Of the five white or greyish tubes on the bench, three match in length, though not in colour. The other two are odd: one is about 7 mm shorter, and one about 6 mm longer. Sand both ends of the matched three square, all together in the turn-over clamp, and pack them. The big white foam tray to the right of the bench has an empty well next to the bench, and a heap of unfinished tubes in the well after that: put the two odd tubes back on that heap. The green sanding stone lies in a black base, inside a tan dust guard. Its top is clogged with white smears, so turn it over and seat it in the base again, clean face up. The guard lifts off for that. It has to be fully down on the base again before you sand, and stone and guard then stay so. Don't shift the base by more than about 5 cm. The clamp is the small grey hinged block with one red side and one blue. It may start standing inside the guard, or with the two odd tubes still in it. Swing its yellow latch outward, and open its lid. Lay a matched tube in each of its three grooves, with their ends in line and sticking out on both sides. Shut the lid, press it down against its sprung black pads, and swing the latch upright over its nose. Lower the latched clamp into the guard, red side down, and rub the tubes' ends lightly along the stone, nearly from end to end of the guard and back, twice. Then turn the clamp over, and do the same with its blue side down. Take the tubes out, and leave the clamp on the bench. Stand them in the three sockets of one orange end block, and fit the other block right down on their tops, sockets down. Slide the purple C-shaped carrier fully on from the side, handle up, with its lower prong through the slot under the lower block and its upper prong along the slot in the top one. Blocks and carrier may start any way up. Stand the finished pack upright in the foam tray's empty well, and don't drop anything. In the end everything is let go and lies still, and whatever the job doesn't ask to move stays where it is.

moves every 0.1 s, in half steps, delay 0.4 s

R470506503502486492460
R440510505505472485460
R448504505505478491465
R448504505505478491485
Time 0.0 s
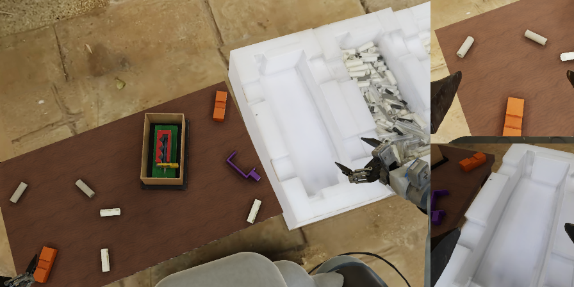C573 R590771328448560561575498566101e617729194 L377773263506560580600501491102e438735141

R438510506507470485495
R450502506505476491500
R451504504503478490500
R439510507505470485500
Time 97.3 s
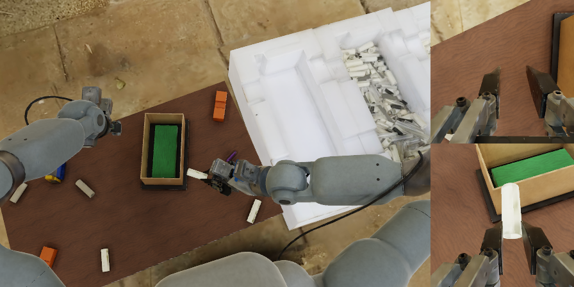C573 R496791315434572523533499595019e627697289 L427793350500597526600500498027e406654272

R570498519500512500490
R571502519500512500490
R569500521500512500490
R574502524501514498490
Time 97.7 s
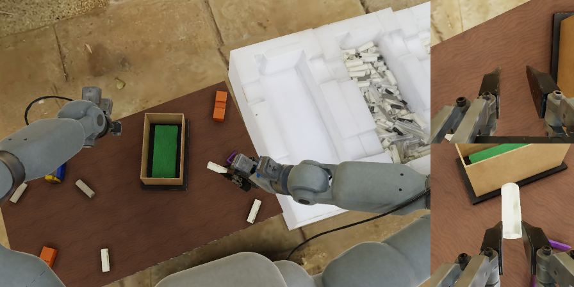C573 R510791319436571529541500591019e635692279 L427793350500597526600500498027e406654272

R572502524501512498490
R571502521498512499490
R574502524498514499490
R572502524500514500490
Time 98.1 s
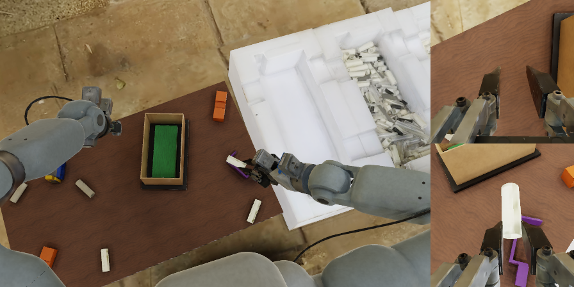C573 R522791323438571534547500588019e639686271 L427793350500597526600500498027e406654272

R573502522501512498490
R575502522501512498490
R574500524500512500490
R575502522500514500490
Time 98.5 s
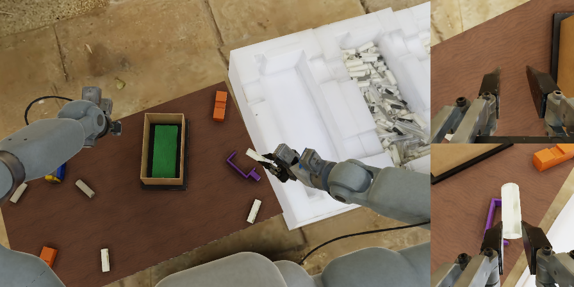C573 R536791327441571538555500584019e642681263 L427793350500597526600500498027e406654272

R574502524500514500490
R573502522499512498490e500472487
R576502525501512498490e498470491
R574500524501512498490
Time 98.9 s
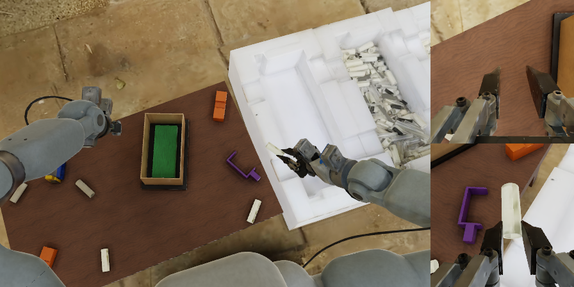C573 R552791332445571544562500578019e644675257 L427793350500597526600500498027e406654272

R577502523499514498490
R574498524500512500490
R574498524502512501490
R577502523501514498490
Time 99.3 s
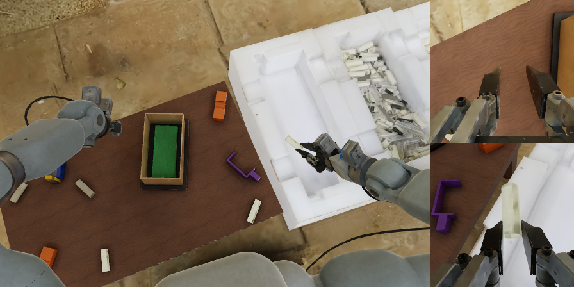C573 R566791336449572548569500573019e644671253 L427793350500597526600500498027e406654272

R575502522499514498490
R574500524500512500490
R576500525501512498490
R579500524501512498490
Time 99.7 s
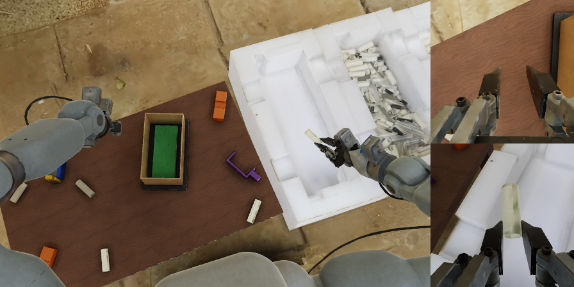C573 R580791341453571552575500566019e644668251 L427793350500597526600500498027e406654272

R576498525500512500490e496488505
R578498525501514498490e497488510
R578500525501514498490
R575500522501512498490
